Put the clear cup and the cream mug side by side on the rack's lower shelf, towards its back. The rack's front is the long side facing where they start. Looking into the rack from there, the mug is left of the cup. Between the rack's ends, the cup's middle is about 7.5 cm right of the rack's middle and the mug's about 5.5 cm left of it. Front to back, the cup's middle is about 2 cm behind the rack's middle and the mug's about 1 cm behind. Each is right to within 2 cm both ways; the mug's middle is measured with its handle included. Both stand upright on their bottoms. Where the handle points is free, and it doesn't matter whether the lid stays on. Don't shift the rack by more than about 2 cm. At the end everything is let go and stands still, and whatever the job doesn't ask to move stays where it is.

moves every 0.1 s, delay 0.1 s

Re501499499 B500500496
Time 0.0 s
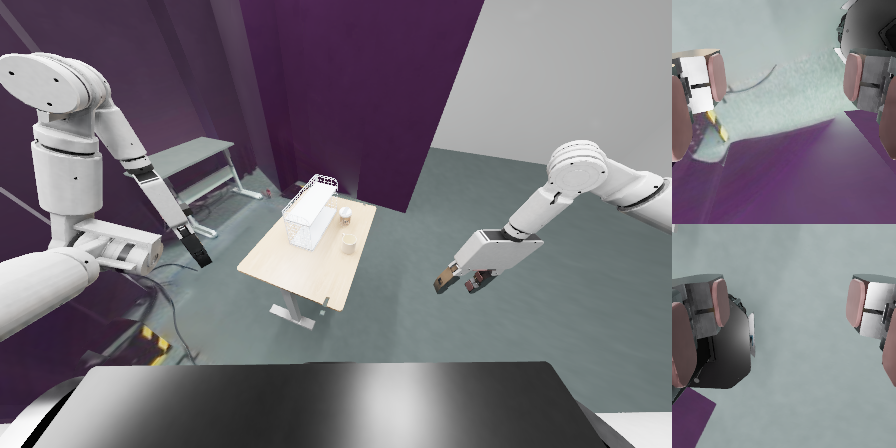C545 R604651326498600502600502501101e675550281 L386625341502600490573492432102e360583315 E500545

R501500498e501499498 L504502499
R504500498500498501500e503498494 L504502499
R505500498500497502500e506496489 L503501499
R508500498500497502500e507494486
R510500499500496502500e508494483
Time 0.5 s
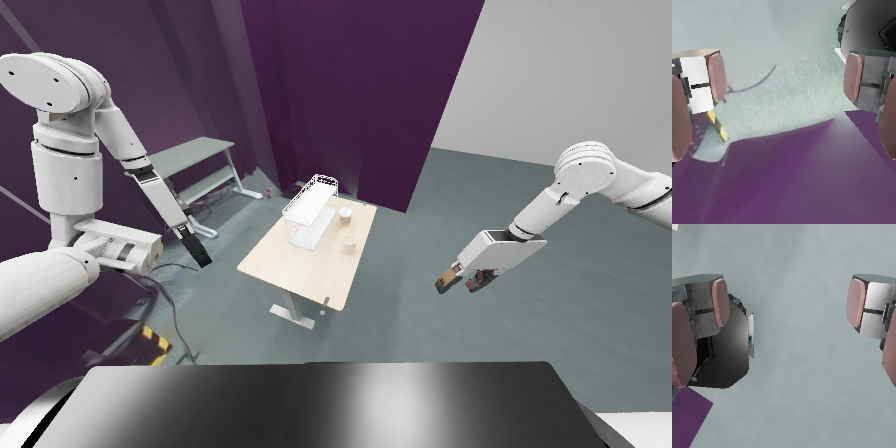C545 R606651326495600503600505506101e678549276 L386625341502600490573492432102e360583315 E500545

R511501498501496503500e509494479
R512501498501496504500e511495474
R513500499502496504500e510495472
R512500500503496505500e511496468
R512501501504495506500e510498465
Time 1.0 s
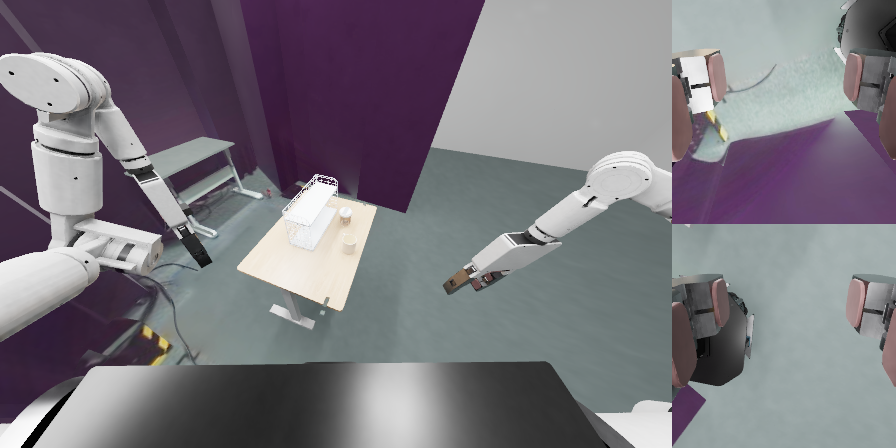C545 R613652327487599506598512515101e683547261 L386625341502600490573492432102e360583315 E500545

R513501502505495507500e510501462
R512500503506496508500e509504460
R511501505507496508500e507507459
R510501506508496508500e505510459
R510501508510497508500e503514457
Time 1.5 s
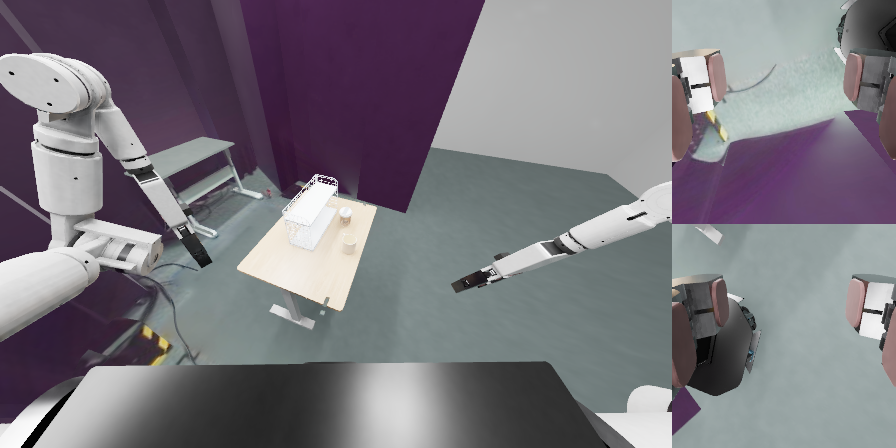C545 R619652330471594517593523528101e688550239 L386625341502600490573492432102e360583315 E500545

R509502510511497508500e501517456
R508503509512497509500e499520458
R507504511513498508500e496525458
R506502516515499507500e494530462
R504502517516499507500e491533464
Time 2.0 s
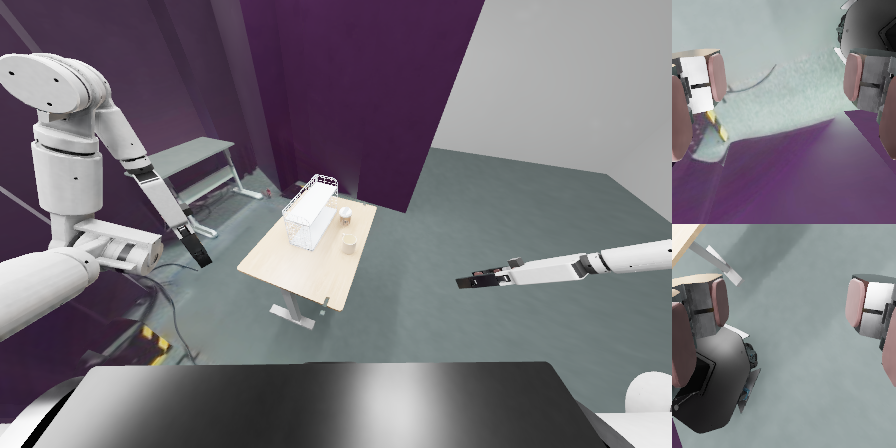C545 R623653338456581538587528540101e687562217 L386625341502600490573492432102e360583315 E500545

R503505516515499506500e489535468
R502507517515500505500e487536472
R500507518516501505500e485537474
R498510517515501504500e483538478
R496512517514501503500e482539483
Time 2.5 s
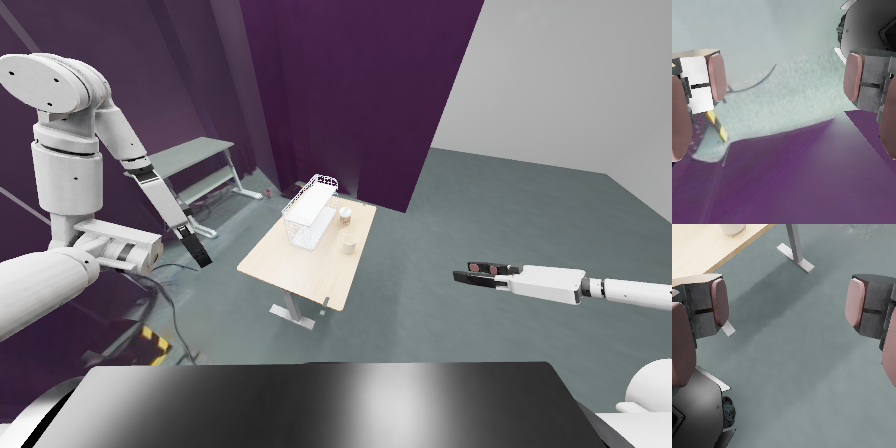C545 R625658348450562560585521549101e679582202 L386625341502600490573492432102e360583315 E500545

R492511518513502502500e480539486
R489513517512502502500e479537489
R487513517512501501500e480535493
R485514517511502500500e479534496
R481514516509502500500e479532498
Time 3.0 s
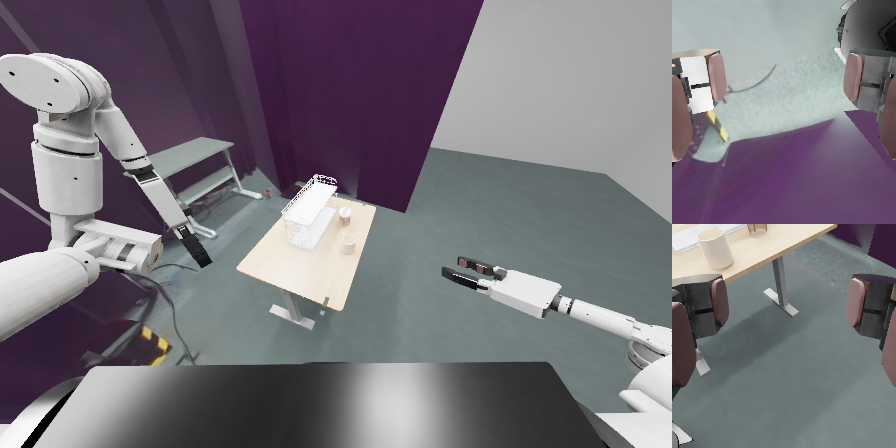C545 R620665358451544575586510550101e669602196 L386625341502600490573492432102e360583315 E500545

R479514514508501501500e481529502
R479512514507500500500e482526503
R479512513506501499500e483524504
R479509512506501499500e484520504
R479508509504500500500e487517505
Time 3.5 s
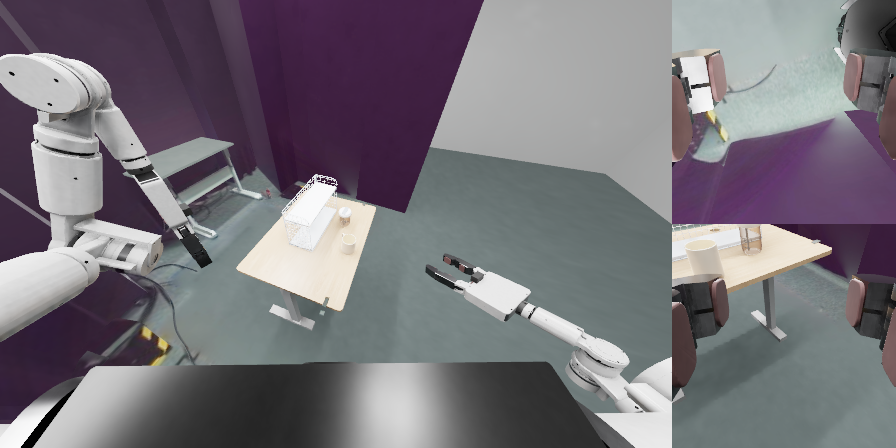C545 R609672366454534582587501549101e659616197 L386625341502600490573492432102e360583315 E500545

R483507508503499500500e489514505
R486505506503499500500e492510504
R490503505e495506502
R494501502e497503501
R498499500e500500499
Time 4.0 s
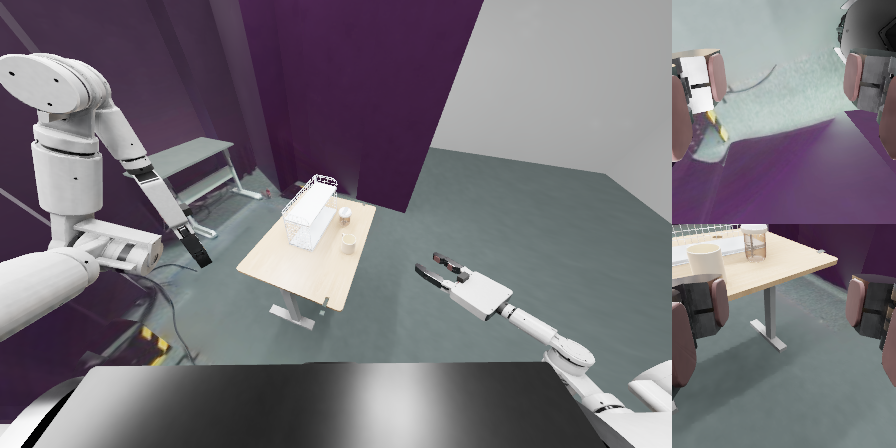C545 R603675369453531583587500549101e654622199 L386625341502600490573492432102e360583315 E500545

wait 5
B503497506
B506494511
B509492516
B511490517
B511490521
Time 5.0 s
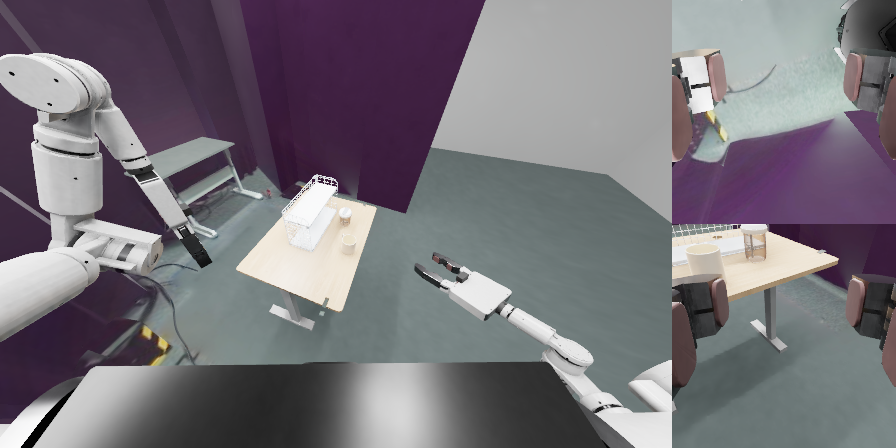C544 R605675371453531583587500549101e656622200 L389625343502600490573492432102e362582316 E500545

B512489522
B512489523
B512489523
B512489523
B512489523
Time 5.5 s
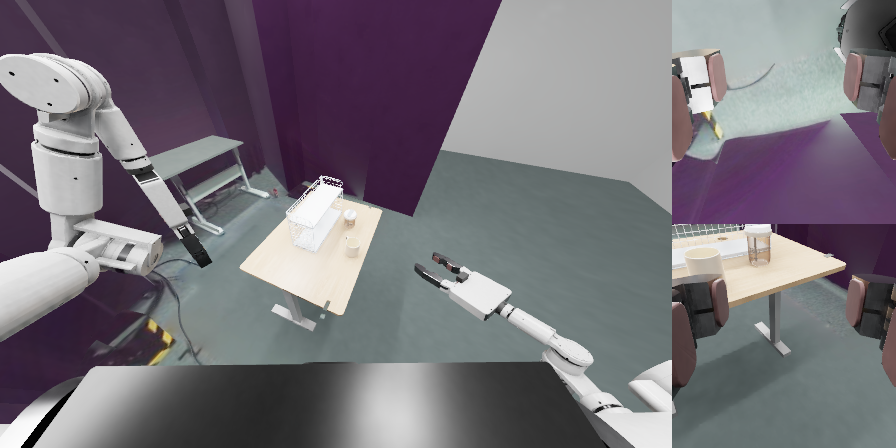C545 R605678373454531583587500549101e655625202 L389628346502600490572492431102e362586320 E500545

B512489523
B512489523
B512489523
B512489523
B512489523
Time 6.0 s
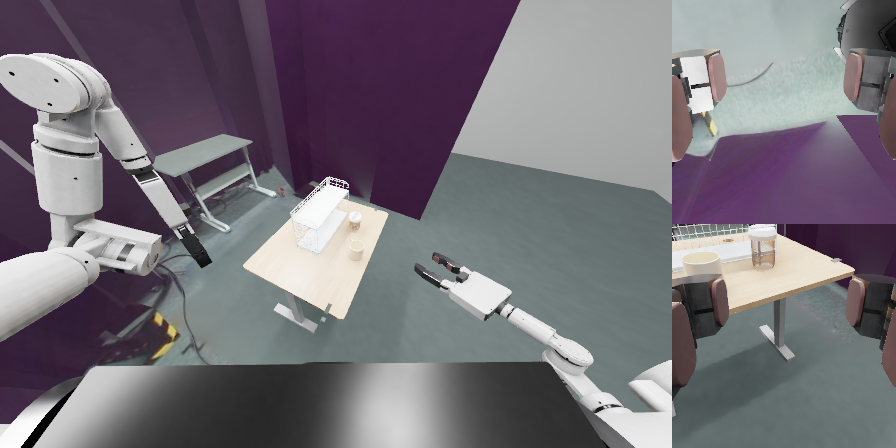C544 R606674370452531582587500550101e658621200 L390624340502600490573492432102e363581313 E500545

B512489523
B512489523
B512489524
B511489523
B511489523
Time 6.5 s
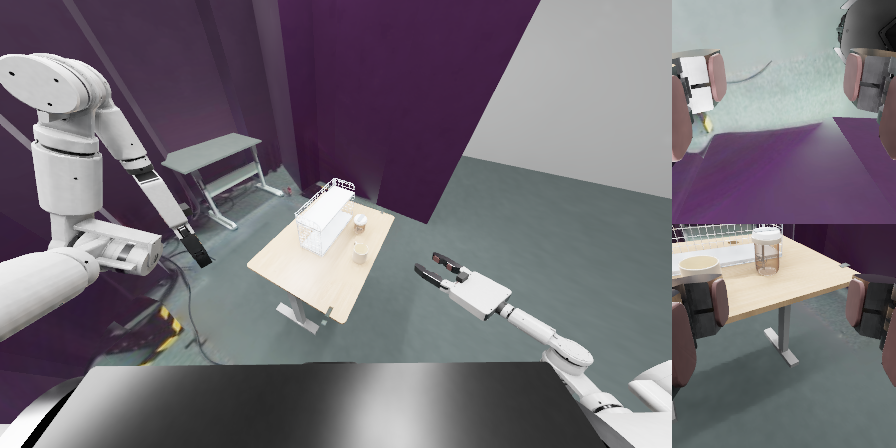C544 R606676373452531582587500550101e659624203 L390626343502600490573492432102e364584316 E500545

B511489523
B512489523
B512489523
B512489523
B512489523
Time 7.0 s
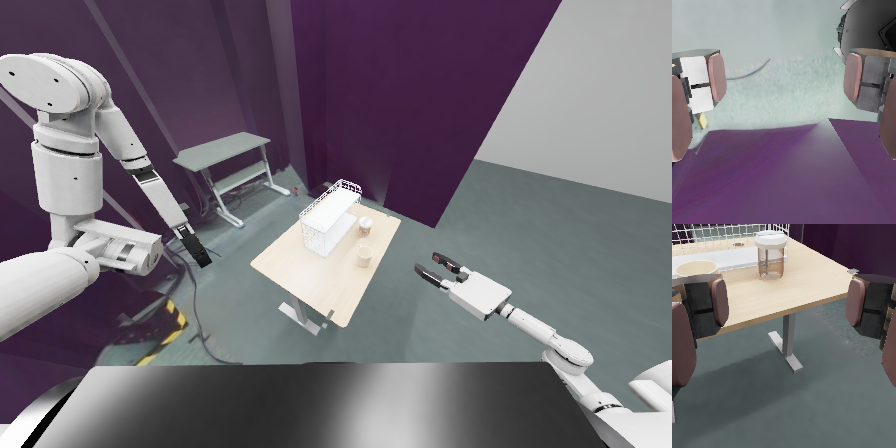C545 R607679374453531583587500549101e659626203 L391628345502600490573492432102e364586318 E500545

B512489523
B512489523
B512488523
B512488523
B512488524
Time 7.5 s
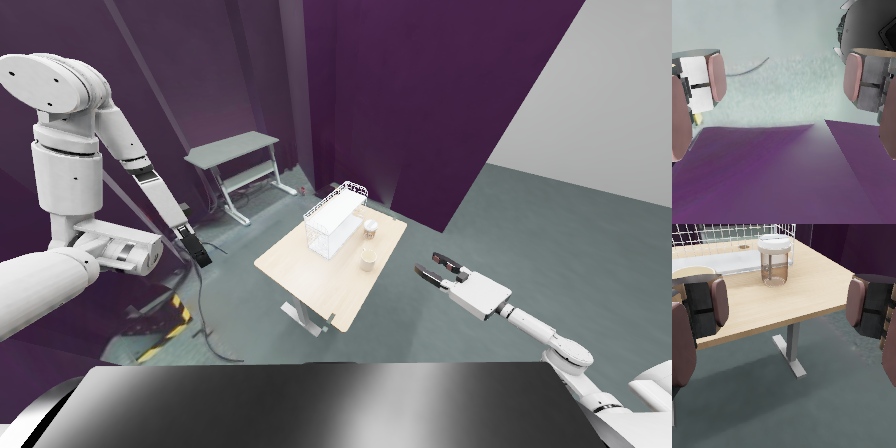C544 R604673369452531582587500550101e657620200 L388623339502600490573492432102e362580312 E500545

B512489524
B511489523
B511489523
B511489523
B512489523
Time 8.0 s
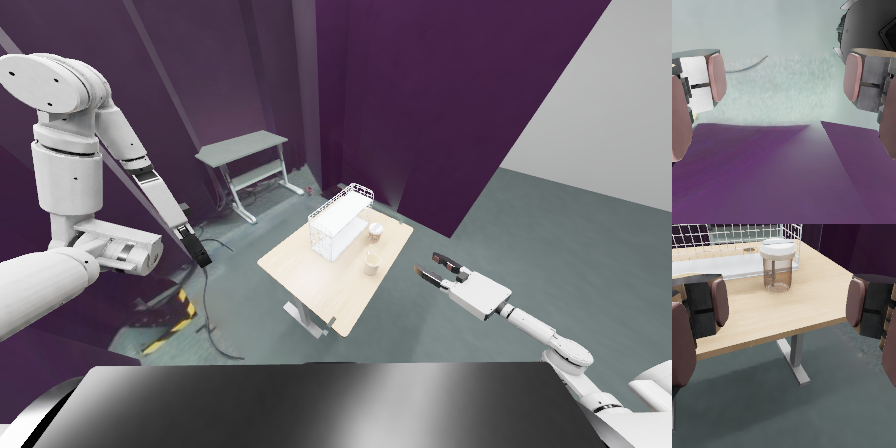C544 R606677373453531583587500550101e658624203 L390627344502600490573492432102e363584317 E500545

B512489523
B512489523
B512488523
B511488523
B511488523
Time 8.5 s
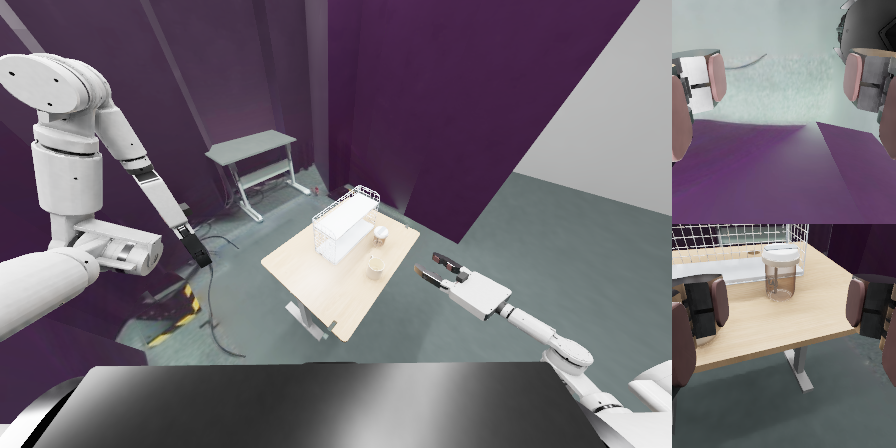C544 R605679374452531582586500551101e659626204 L390628341502600490574492433102e363586315 E500545

B511489523
B512489523
B512489524
B512489523
B512489523
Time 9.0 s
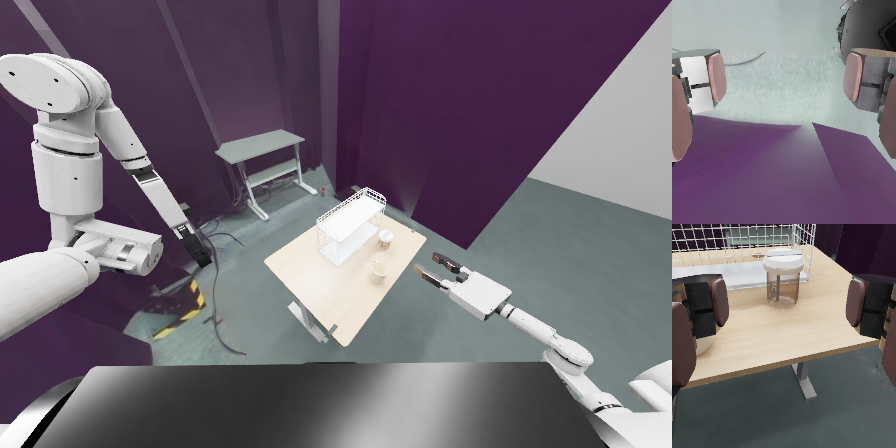C545 R605677371453531583587500549101e656625201 L389627342502600490573492432102e362585316 E500545

B511489523
B511488523
B511488523
B511488523
B512489524
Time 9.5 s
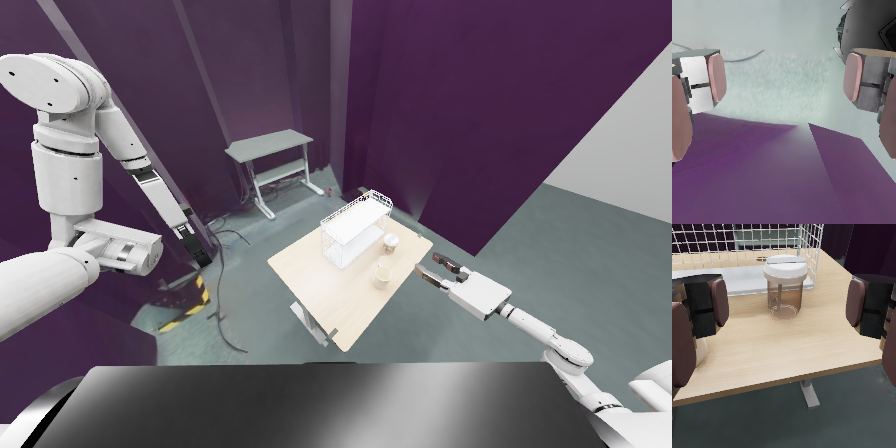C544 R604676374453531583587500550101e656623204 L388625345502600490573492432102e361583318 E500545

B512489523
B512489523
B511488523
B511488523
B511488523
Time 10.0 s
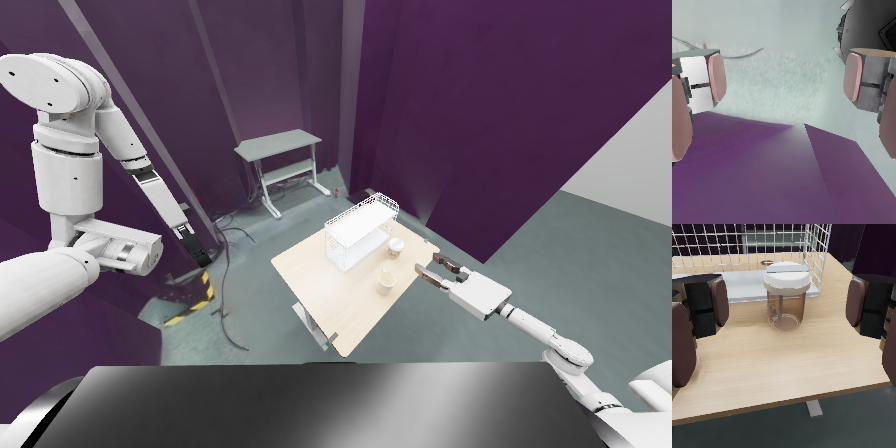C544 R604676372453531583587500549101e655623202 L387626344502600490573492432102e361584318 E500545

B511489523
B511489523
B511489524
B511489523
B512488523
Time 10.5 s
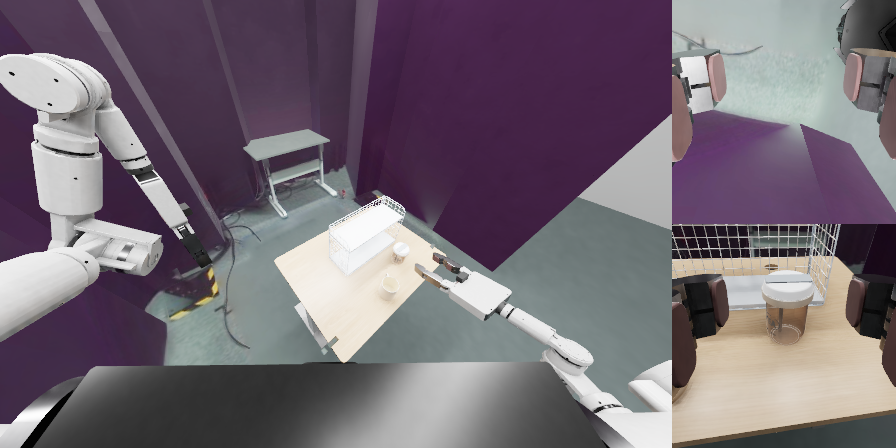C545 R606677371453531583587500549101e657624200 L389627342502600490573492432102e363585316 E500545

B512488523
B512488523
B511488523
B508491518
B505494512
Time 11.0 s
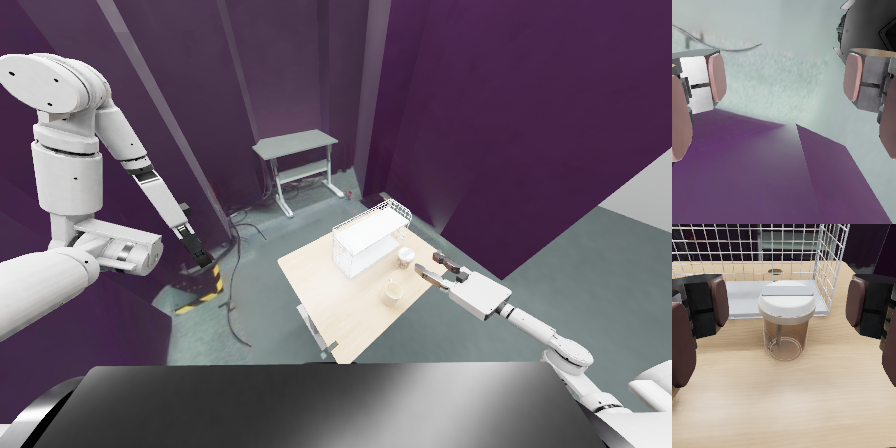C545 R607677374452531582587500550101e659624203 L391627343502600490573492433102e364584317 E500545

B502497508
hold
hold
hold
hold
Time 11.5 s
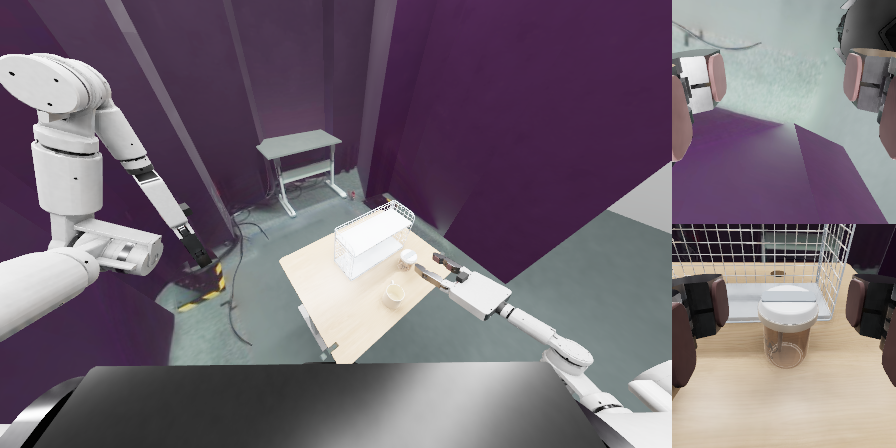C545 R607677372453531583587500549101e658625203 L391627343502600490573492432102e364584317 E500545

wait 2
R501507502501501499500e495505501
R502527508e486516509
R498547514499501501500e478527519
R491554518e473531526
R484548517e474527525
